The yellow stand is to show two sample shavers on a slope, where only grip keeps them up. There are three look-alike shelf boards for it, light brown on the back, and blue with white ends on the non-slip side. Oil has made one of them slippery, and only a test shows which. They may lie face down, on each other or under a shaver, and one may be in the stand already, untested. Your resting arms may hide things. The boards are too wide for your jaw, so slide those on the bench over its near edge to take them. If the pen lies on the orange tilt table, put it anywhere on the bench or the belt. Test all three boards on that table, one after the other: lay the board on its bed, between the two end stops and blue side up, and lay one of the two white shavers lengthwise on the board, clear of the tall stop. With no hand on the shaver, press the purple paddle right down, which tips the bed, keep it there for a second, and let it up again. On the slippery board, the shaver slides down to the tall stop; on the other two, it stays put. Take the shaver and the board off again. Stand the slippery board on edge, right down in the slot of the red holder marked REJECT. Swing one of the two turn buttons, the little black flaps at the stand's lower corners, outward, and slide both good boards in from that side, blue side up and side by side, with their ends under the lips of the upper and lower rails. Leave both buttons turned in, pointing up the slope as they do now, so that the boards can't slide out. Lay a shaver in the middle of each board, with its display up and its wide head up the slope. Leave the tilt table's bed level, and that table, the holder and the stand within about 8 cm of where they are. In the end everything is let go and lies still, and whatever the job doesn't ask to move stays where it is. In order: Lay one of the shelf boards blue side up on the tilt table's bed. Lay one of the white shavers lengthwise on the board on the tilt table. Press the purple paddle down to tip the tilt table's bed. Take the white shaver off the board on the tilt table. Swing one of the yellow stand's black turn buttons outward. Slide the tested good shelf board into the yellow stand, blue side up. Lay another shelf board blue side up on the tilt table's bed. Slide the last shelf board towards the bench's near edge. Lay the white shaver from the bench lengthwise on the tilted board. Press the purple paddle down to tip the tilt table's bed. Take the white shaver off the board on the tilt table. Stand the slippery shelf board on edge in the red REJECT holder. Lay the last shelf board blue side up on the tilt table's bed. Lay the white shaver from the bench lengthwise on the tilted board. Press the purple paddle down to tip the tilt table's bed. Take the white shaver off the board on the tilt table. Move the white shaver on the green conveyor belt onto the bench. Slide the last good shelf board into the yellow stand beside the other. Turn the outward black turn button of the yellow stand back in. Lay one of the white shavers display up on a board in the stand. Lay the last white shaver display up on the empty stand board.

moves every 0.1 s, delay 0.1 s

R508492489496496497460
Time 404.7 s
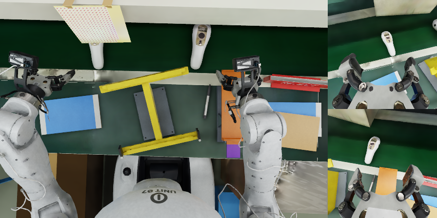C588 R559698294488559580599500515121e576689171 L411690293520556581597501475120e415683172

R516485478492493494460
R532475470489488489460
R539474464485484486461
R549474467484483484473e601438512
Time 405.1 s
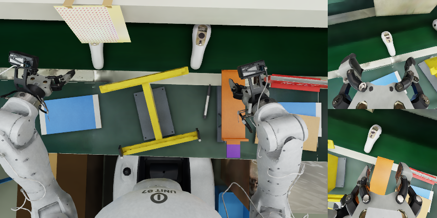C588 R565693282483573567595495530071e587684173 L411690293520556581597501475120e415683172

R551477469482481483487e616404505
R559487467478479479500e597390503
R561490469478479478500e563395504
R557498476479481480500
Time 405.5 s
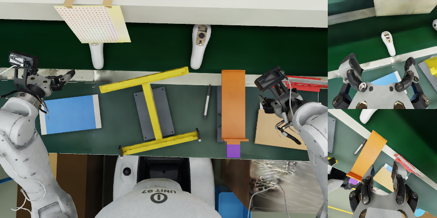C588 R583686269485591540580488559051e621653176 L411690293520556581597501475120e415683172

R552504480479481481500
R550513484479482482500e510402520
R550517487480482483500
R549527487479482482500
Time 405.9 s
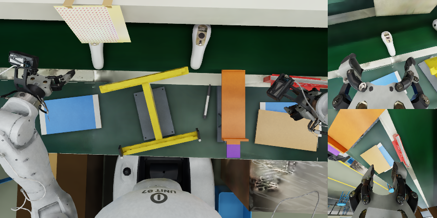C588 R603688261501599510556491582051e629619183 L411690293520556581597501475120e415683172

R545534490480484484500e479450549
R543544494480483484500e476474558
R545551496480483484500
R538558499482485487500
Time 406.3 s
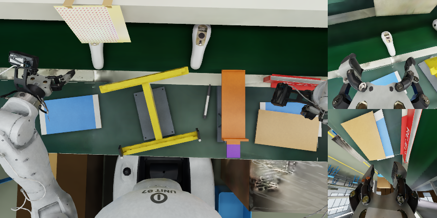C588 R622702259524596487532505595051e622600202 L411690293520556581597501475120e415683172

R533559502484486488500
R525553503487489490500
R519546504489492493500
R513534505493495495500e473524532
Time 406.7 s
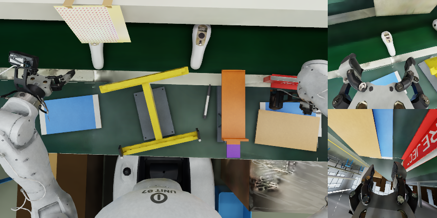C588 R634724260542587474517520596051e612609222 L411690293520556581597501475120e415683172

R509526505495496496500e475518525
R507512503497497497500
R504504499
hold
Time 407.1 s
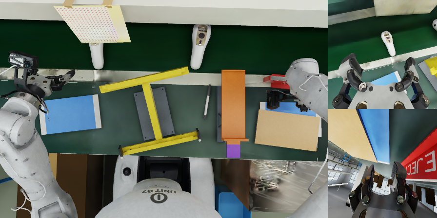C588 R637732262547584472513525596051e605617231 L411690293520556581597501475120e415683172

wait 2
R501503500
R501506500
R500506499
R499506500e489499509
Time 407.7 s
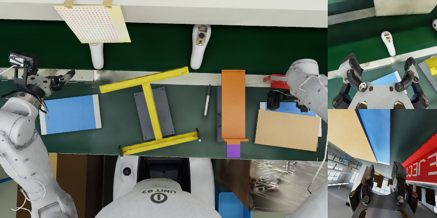C588 R638733261547584471513526596051e605617231 L411690293520556581597501475120e415683172

R500506501e486498511
R503503501
R503504501
R500507500
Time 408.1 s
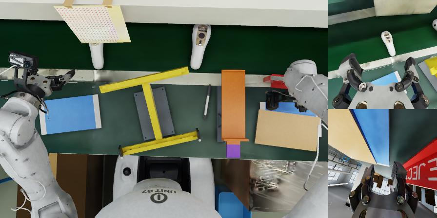C588 R638736261547584471513526596051e601617234 L411690293520556581597501475120e415683172

R500505500e491501507
R499505501e489501508
R502505501
R502505500
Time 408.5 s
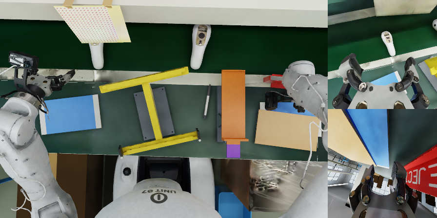C588 R638738261546584471513526596051e599618236 L411690293520556581597501475120e415683172

R501504500
R500503501e491500506
R499503501e490500507
R501501501
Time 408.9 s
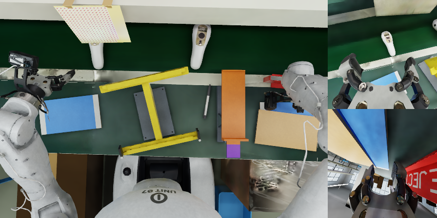C588 R638740261546584471513526596051e597620237 L411690293520556581597501475120e415683172

R501502501
R500503500
R500503500
R499503501e491501505
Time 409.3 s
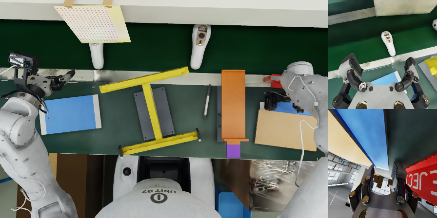C588 R638740261547584471513526596051e596620238 L411690293520556581597501475120e415683172

R500500500
hold
R499499499
R499500500
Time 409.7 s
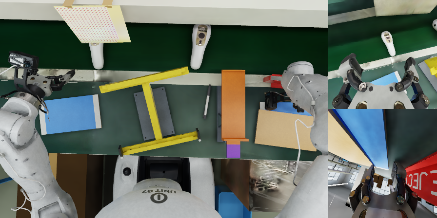C588 R639740261547584471513526596050e594620239 L411690293520556581597501475120e415683172

R500500501
hold
R499499498
R498497495501501500500
R499498492
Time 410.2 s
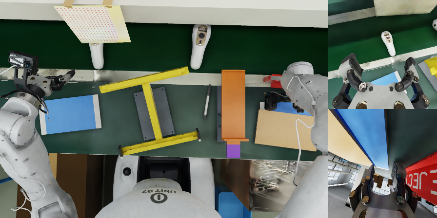C588 R638740261547584472513525596050e594619238 L411690293520556581597501475120e415683172

R501499490
R501500485499502500500
R502500481e501493499
R502500477500503500500
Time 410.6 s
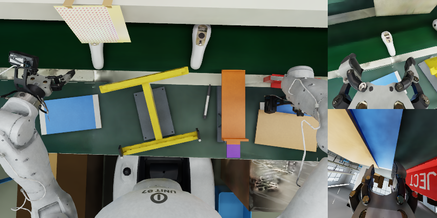C588 R638739257546584472515524596050e595617238 L411690293520556581597501475120e415683172

R501500473499504500500
R501500472499505500500
R501500470499505500500
R500501469499504501500
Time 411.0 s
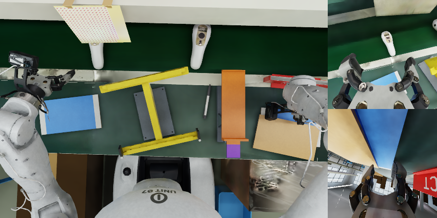C588 R639739248545584470520524595051e597613236 L411690293520556581597501475120e415683172

R500501469499504501500
R499500469499505500500
R499500468498505500500
R498501471499504501500e514496488
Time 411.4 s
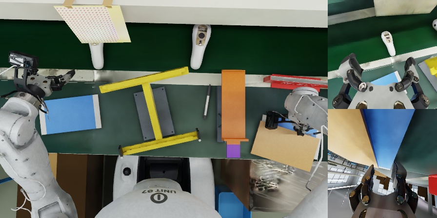C588 R639739237543584467525524594051e601611233 L411690293520556581597501475120e415683172

R498501472499504501500e515497487
R497501476499504501500
R497501481499503501500
R497501481499503500500
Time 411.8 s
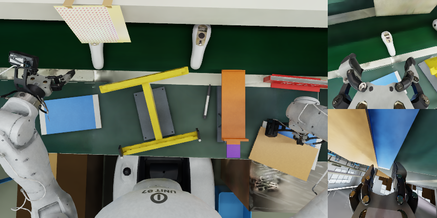C588 R638739229542584465529524593051e605609230 L411690293520556581597501475120e415683172

R497501480
R498493488
R500486498
R501481507
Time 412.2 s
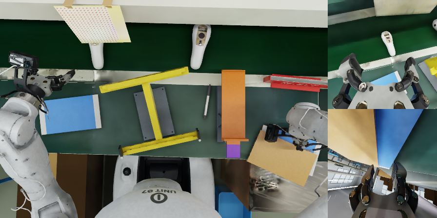C588 R638738224541583463531525592051e606607228 L411690293520556581597501475120e415683172

R502481510
R501488506e504491494
R501496503e504497495
hold
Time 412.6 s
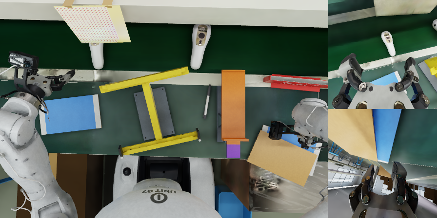C588 R639732226541583463531525592051e606603227 L411690293520556581597501475120e415683172

hold
hold
hold
R494493491500508496479
R490486482499515490479
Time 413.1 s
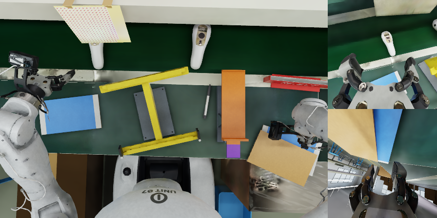C588 R638731225541583462534525591047e607602226 L411690293520556581597501475120e415683172

R482480472499523490487
R477477465501529491500
R477478462504532497500
R476480462507533504500e528476454
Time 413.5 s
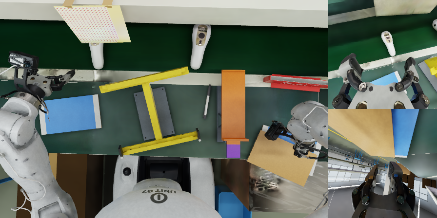C588 R630724213534578448567518572031e608598223 L411690293520556581597501475120e415683172

R480482465509533509500e531475441
R480484467510532513500
R486484471509531515500
R490484474507531516500
